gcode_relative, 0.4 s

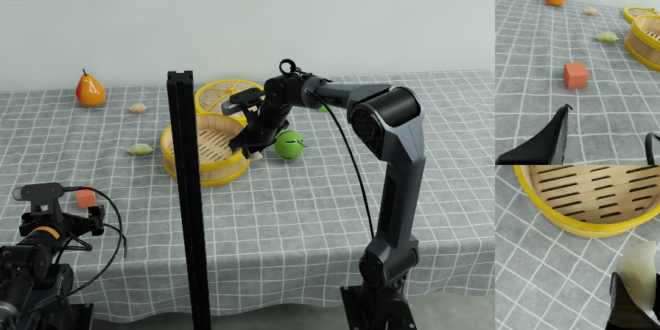R 334 -84 115, 35 22 -91, 52 -85 -1, 22. L 169 275 111, 89 -15 -44, -9 -99 14, 100. Camera -612 -3 862, 77 -6 -64, -8 -100 0

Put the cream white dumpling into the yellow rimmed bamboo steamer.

T1 G91 G1 X54.0 Y24.6 Z-2.7 A-0.5 B0.0 C-15.6 S0.0
